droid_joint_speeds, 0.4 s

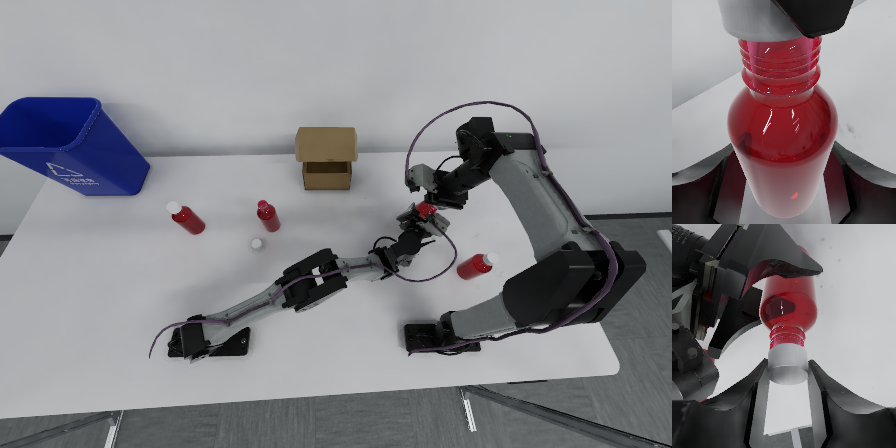R joints 0 95 88 -72 -10 -83, 338 -312 179, 18 19 -97, 98 -11 17, 31. L joints -68 165 122 52 -36 22, 368 -297 76, 85 -52 12, -47 -84 -28, 55. Camera -1 1 728, 44 -3 -90, -1 -100 3

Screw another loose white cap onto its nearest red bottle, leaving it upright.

[0.00, 0.00, -0.10, 0.12, -0.01, 0.01, 0.76, 0.00, -0.01, -0.03, 0.02, 0.01, 0.00, 0.42]
